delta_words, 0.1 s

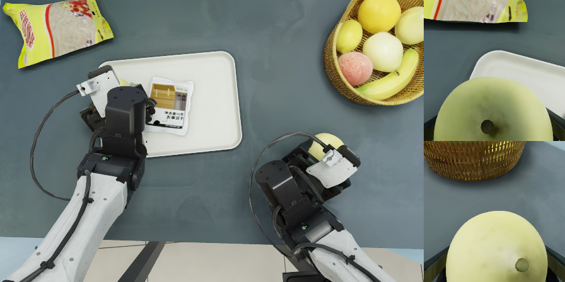R 245 662 36, 54 52 66, 77 0 -63, 75. L -188 657 151, -33 68 66, 90 1 44, 78. Camera 703, 2 100 9, 100 -2 0

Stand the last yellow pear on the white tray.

R right 2 up 38 ccw 5 close 5 L right 6 down 13 near 5 cw 1 tipright 1 close 6
